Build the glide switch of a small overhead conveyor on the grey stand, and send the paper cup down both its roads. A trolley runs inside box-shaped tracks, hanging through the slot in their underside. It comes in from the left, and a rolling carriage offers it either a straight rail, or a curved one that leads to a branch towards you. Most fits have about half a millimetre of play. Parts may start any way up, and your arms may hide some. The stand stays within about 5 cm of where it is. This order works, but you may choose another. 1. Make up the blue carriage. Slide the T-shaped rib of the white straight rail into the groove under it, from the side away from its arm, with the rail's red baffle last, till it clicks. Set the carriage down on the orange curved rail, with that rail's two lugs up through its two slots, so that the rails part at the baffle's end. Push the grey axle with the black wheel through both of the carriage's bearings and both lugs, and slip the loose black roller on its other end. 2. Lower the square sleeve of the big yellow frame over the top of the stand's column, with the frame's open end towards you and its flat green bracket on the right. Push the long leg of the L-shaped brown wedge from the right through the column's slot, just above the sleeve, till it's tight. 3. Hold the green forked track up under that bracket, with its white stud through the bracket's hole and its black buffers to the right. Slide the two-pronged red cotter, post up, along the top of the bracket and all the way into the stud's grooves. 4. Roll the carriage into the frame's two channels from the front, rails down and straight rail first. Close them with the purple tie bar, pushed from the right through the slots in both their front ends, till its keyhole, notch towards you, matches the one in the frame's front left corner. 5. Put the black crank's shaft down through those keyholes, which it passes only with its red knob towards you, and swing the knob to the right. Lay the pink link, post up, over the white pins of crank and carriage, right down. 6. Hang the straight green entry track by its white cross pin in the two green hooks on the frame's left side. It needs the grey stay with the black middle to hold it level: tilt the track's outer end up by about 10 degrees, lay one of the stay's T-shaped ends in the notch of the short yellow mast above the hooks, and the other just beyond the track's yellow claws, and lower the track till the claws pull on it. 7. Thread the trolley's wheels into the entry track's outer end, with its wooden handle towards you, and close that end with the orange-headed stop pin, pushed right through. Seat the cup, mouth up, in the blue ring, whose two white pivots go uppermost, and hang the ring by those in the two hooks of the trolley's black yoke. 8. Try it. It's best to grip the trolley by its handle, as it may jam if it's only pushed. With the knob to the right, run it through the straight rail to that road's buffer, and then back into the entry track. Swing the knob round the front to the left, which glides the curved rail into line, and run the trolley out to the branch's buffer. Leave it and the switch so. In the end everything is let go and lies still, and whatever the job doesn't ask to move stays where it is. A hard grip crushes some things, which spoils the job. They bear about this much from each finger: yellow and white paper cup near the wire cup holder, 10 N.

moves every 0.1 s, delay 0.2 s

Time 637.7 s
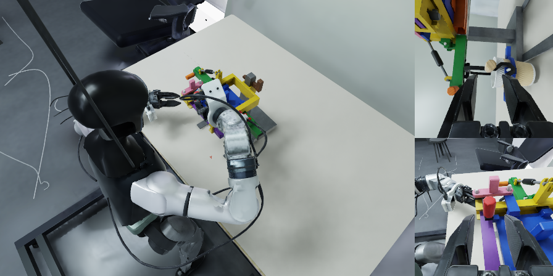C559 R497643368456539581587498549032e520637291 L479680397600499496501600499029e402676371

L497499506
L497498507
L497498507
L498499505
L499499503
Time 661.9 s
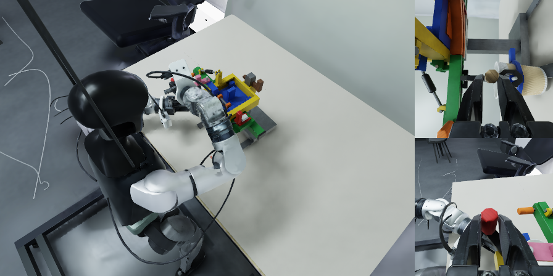C559 R475646389456540580587499549017e515643320 L491680391600498498502600499015e404675375

R504501505
R505501505
R506501506
R505501505
R505501505
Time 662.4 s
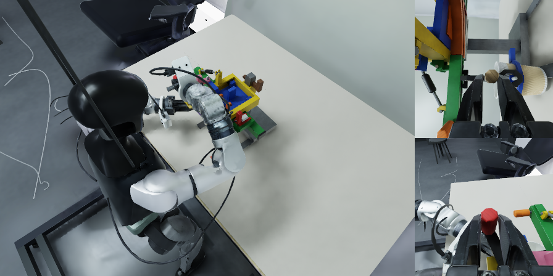C559 R477646392456540580587499549017e515643321 L491680391600498498502600499015e404675375

R505501504
R504501503
R502501501
hold
hold
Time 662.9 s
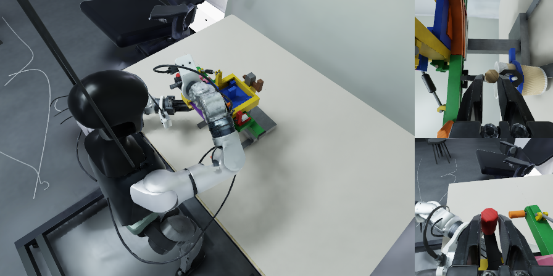C559 R479646393456540580587499549017e515642321 L491680391600498498502600499015e404675375

hold
R500501500501500500514
R500501500500500500512
R500500500501500500507
hold
hold
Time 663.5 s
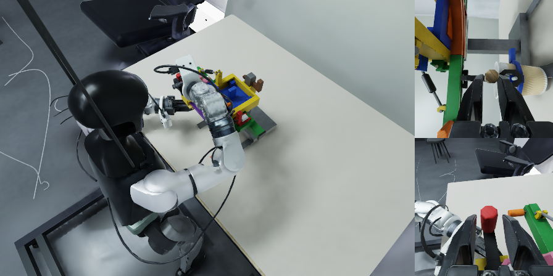C559 R479647393456540580588499548028e515643321 L491680391600498498502600499015e404675375

hold
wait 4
L501500498
L503500495
L507500490
L509500486
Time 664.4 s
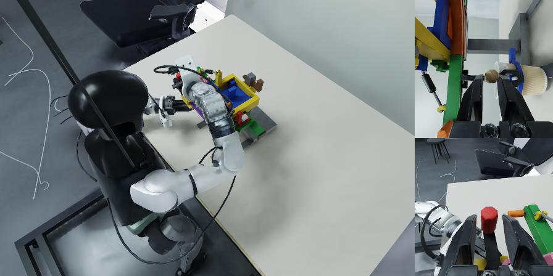C559 R479647393456540581588499548028e515643321 L492680391600498498502600499015e405675375

L511500483
L511500482
L511500481501503501500
L510500482501505501500
L507500486501505501500
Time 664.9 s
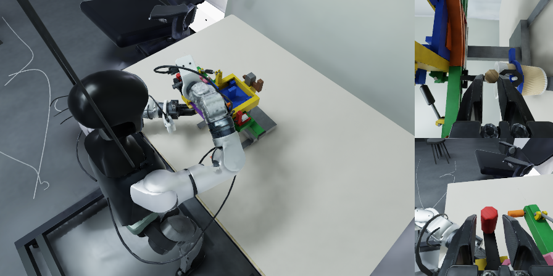C559 R479647393456540581588499548028e515643321 L496680385600498498502600499015e407678374

L505500488500505500500
L504500489500506500500
L505500488500507500500
L505500490500507500500
L504500491499508500500
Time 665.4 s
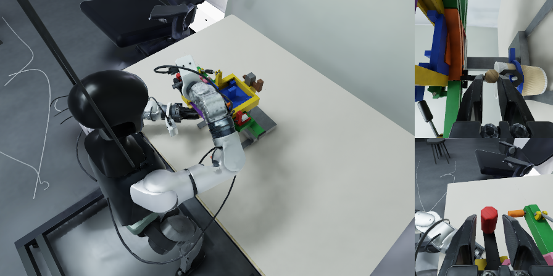C559 R479647393456540581588499548028e515643321 L498680381600499490501600500015e409678375

L503500493499506500500
L502500495499505499500
L502500495499505499500
L501500496499504500500
L500500498
